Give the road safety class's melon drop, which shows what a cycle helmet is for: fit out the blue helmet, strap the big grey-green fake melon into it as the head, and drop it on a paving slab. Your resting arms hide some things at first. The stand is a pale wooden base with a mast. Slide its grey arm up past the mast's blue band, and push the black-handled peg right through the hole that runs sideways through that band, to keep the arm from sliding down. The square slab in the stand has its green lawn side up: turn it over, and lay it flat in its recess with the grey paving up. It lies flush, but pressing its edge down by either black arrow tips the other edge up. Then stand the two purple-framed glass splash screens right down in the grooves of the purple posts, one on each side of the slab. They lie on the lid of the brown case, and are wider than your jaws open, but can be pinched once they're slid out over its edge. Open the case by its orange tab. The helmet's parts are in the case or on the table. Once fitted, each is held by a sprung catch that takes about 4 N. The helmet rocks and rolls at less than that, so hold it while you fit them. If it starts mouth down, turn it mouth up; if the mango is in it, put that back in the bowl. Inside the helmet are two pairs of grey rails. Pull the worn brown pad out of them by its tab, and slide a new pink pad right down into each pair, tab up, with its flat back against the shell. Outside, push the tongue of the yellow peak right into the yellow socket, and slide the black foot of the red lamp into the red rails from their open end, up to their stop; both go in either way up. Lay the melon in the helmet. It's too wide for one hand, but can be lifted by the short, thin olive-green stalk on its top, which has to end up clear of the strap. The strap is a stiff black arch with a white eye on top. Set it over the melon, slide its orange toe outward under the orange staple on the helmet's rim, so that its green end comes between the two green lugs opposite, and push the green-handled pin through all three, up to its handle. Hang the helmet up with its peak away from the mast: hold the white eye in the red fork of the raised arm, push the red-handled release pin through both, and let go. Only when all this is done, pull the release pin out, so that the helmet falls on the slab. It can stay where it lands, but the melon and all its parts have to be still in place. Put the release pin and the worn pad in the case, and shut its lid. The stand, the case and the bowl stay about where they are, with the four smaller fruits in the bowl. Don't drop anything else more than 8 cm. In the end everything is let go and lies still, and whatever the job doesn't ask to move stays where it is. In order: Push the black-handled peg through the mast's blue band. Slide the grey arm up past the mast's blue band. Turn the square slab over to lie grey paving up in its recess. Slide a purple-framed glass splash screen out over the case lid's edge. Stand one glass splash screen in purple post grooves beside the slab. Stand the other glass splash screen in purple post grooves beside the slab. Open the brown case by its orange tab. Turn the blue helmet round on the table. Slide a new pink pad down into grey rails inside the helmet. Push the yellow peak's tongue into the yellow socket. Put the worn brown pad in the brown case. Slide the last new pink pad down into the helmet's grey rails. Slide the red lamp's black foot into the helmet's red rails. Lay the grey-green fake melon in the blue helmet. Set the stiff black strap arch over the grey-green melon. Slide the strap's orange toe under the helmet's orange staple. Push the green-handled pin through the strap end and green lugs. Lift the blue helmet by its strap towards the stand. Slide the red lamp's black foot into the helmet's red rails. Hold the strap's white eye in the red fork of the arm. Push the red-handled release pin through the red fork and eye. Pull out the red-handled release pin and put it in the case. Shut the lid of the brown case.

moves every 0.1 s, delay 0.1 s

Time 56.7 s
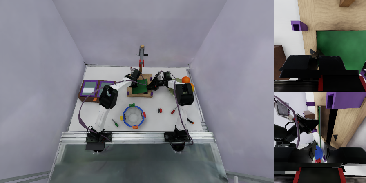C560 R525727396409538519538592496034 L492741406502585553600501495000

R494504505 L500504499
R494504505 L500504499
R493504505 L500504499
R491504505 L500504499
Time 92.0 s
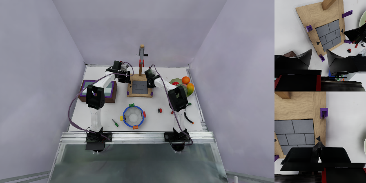C560 R532735401506586551600498492000 L480722405552578536584461462059

R493500513502497502500
R494498510502497502500
R495496508502497503500
R495495508502497503500
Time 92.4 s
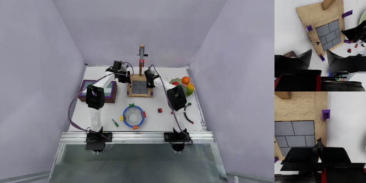C560 R532736403506586550600498492000 L480722405552578536584461462059

R495495508502497503500
R496495507502498502500
R497497506
R499500503
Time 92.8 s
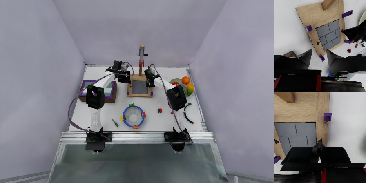C560 R531735404503585552600500494000 L480722405552578536584461462059

hold
R501502499
hold
hold
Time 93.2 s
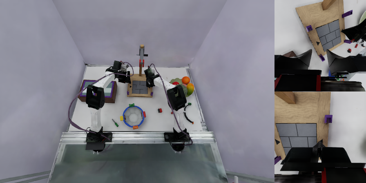C560 R530735405502585552600500495000 L480722405552578536584461462059

hold
R500501499
R500503499
R500504499
R501505499
R501506499
R501508498
R501509497
R502511497
